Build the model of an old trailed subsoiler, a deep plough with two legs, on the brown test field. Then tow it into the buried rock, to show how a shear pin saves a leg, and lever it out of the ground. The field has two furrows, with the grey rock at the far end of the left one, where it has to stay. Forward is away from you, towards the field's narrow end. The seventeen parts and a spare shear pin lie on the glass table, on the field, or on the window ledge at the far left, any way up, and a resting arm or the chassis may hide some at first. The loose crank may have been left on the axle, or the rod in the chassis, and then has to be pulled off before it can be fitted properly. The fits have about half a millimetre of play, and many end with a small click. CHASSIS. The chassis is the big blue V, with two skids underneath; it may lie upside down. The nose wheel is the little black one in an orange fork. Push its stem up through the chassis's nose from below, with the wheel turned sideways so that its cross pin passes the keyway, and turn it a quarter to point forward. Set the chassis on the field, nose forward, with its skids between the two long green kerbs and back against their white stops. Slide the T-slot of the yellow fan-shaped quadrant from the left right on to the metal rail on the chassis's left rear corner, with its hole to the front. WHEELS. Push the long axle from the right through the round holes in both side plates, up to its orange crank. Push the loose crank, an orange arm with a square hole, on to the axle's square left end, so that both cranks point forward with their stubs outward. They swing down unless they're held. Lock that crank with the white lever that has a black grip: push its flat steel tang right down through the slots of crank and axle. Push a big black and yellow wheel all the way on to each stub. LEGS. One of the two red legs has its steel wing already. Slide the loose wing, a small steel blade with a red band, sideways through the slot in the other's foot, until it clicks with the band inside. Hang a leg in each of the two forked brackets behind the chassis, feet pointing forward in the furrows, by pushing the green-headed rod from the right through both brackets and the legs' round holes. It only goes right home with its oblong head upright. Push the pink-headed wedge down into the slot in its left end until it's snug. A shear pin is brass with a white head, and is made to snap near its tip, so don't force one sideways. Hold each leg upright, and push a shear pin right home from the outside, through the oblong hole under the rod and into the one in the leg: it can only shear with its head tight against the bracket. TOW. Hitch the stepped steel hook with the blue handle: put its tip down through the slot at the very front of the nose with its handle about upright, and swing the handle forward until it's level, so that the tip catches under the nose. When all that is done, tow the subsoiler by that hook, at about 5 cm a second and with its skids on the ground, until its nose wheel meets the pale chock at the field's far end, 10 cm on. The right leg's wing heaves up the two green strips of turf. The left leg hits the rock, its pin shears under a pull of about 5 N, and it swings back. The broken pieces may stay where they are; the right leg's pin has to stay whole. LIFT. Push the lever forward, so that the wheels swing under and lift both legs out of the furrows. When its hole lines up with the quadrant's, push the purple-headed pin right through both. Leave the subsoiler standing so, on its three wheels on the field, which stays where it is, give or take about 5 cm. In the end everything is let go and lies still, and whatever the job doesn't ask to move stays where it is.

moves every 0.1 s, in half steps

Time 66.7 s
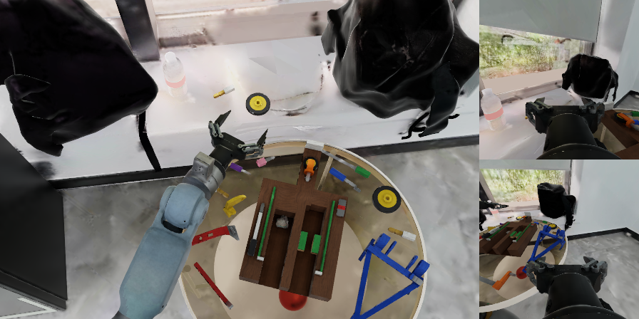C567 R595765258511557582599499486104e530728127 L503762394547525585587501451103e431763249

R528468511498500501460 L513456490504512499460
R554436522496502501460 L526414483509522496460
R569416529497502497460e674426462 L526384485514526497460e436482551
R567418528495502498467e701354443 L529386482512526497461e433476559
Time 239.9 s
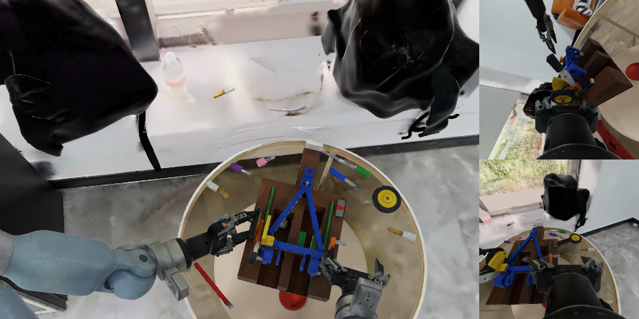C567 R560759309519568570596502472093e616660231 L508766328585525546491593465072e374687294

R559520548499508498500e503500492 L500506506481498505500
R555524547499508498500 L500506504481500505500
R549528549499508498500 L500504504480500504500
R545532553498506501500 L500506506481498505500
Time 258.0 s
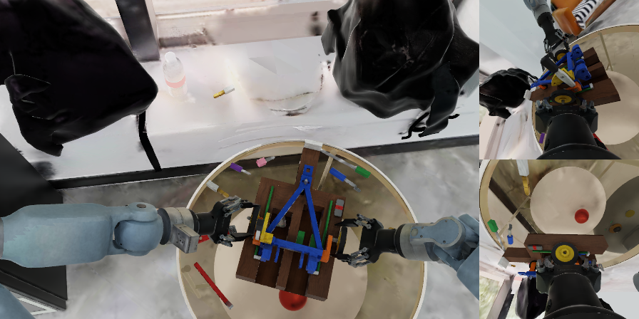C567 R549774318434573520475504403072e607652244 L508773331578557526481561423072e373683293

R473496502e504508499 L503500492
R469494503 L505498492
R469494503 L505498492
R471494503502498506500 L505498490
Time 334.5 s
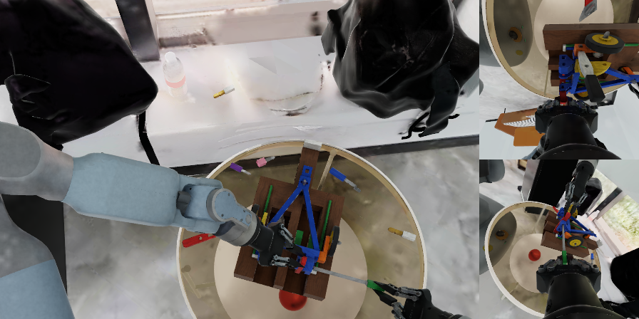C567 R569766293443562554523449583013e622673174 L532760301568570480528500596019e408653315

R491500504
R493500503
R493500503
R491500504
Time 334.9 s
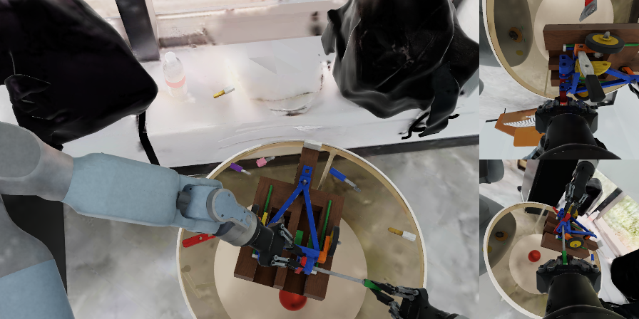C567 R568766293443562554523449583013e622673174 L532760301568570480528500596019e408653315

R491500504
R491500504
R491500504
R491500504
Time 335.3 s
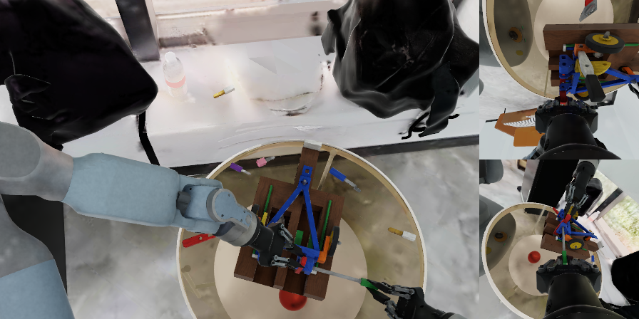C567 R566766293443562554523449583013e622673175 L532760301568570480528500596019e408653315

R493500505
R491500504
R489500504
R487500505
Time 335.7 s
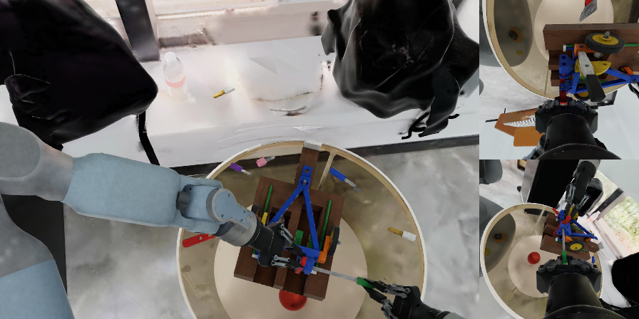C567 R564766294443562554523449583013e622673176 L532760301568570480528500596019e408653315

R487500505
R487498505
R487498505
R487498505
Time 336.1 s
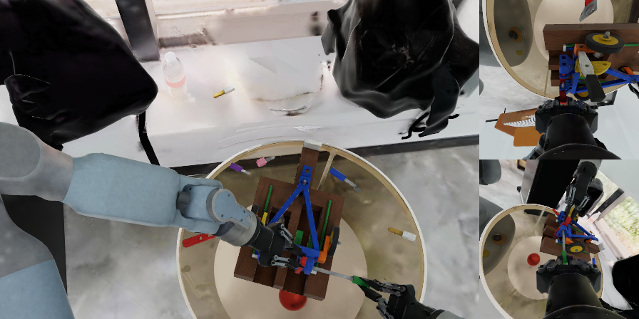C567 R561766295443562554523449583013e623673178 L532760301568570480528500596019e408653315

R487500505
R487500505
R487498505
R487498505
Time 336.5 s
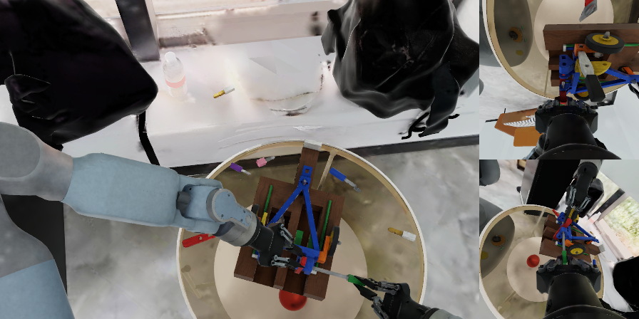C567 R559766295443562554523449583013e623672179 L532760301568570480528500596019e408653315

R487498505
R489498504
R487500505
R487500505
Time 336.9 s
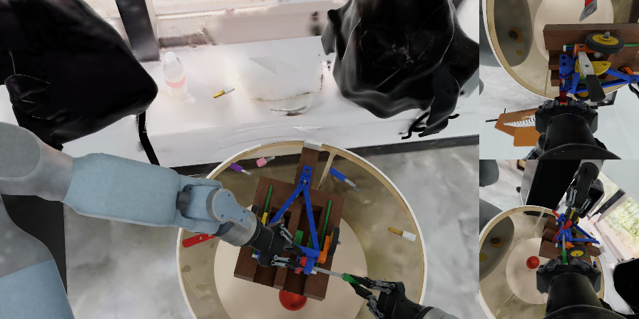C567 R557766296443562554523449583013e623672181 L532760301568570480528500596019e408653315

R491498504
R494498502
R497498503
hold
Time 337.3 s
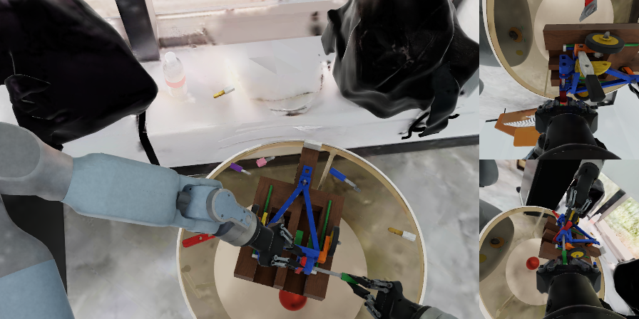C567 R556766296443562554523449583013e623672182 L532760301568570480528500596019e408653315

hold
hold
L501500502500500500514
L500500500500500500514
L500502500500500500511
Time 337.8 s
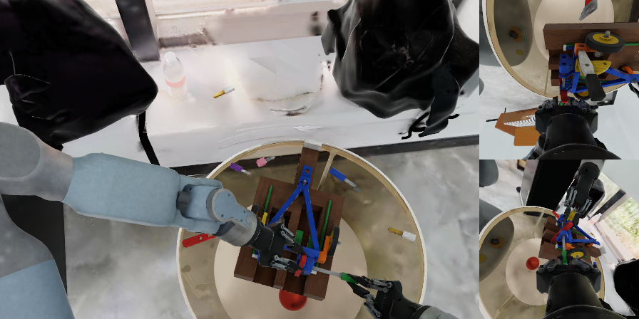C567 R556766296443562554523449583013e623672182 L532760301569570480528500596030e408653315

hold
L499502503
L499502503
L499504503
L499504503
L499504503
L498504501
L496504501
L498502501
hold
L471468509
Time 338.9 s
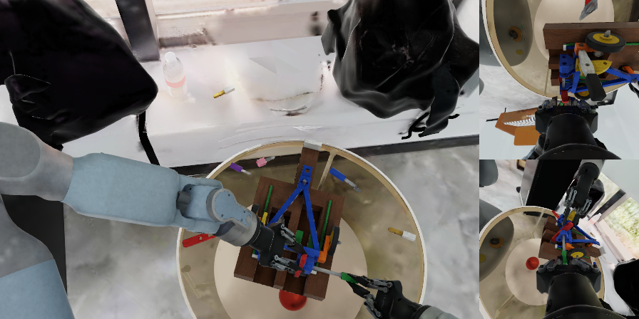C567 R556766297443562554523449583013e623672182 L531759301569570479529501596032e405652313

L446432517500496500500
L434416524503488501500
L430420514501486504500
L431444510501484502500
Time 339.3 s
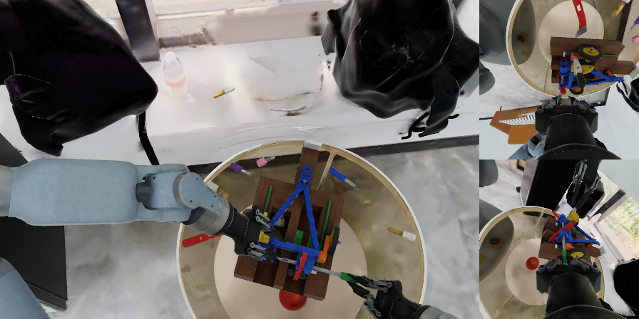C567 R556766297443562554523449583013e623672182 L518744305569571485520500598032e387649301

L434468513503482501500e411532432
L437484510501484504500
L439498509501486502500
L436516512501484502500
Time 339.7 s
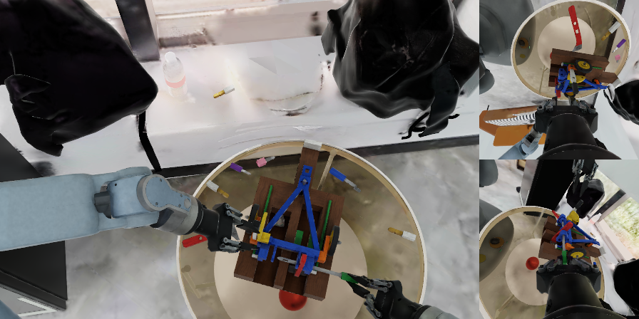C567 R556766297443562554523449583013e623672182 L504742309569572495508499600032e371658287

L435526510499484503500
L437524510499484503500
L438526511501482502500
L440526511501484502500
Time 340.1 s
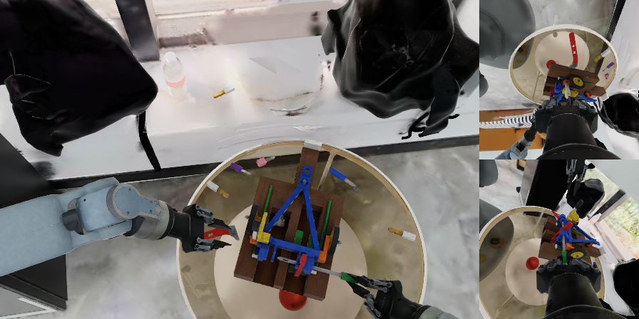C567 R556766297443562554523449583013e623672182 L490747312567574503496499600032e360675271

L441526508499484503500
L440526513501484502500
L442524512500484500500
L446536510500484500500e489522433
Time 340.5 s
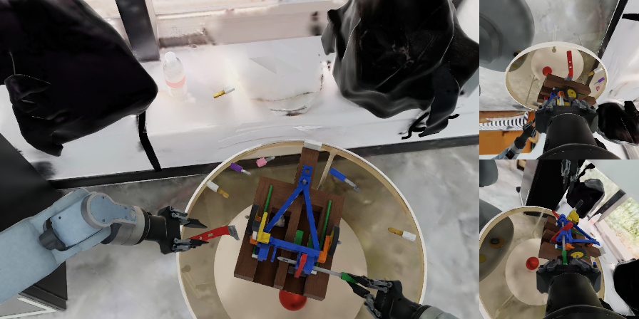C567 R556766297443562554523449583013e623672182 L478753315565575512485498599032e356693255

L450548509501486502500e490492446
L446556504498488505500
L454560507497488503500
L461564509499488503500
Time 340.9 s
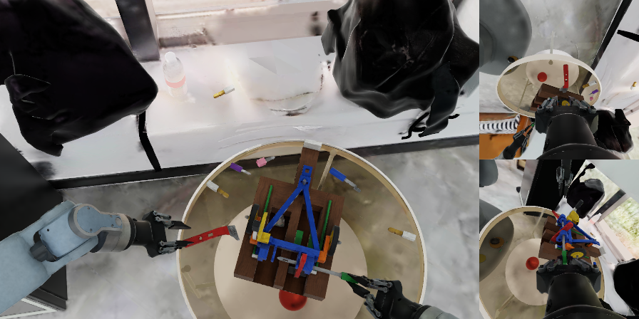C567 R556766297443562554523449583013e623672182 L469763317563576517477497597032e355693246

L465564505499490503500e494474491
L477542501499494503500e494468502
L478536498
L481534501498496501500
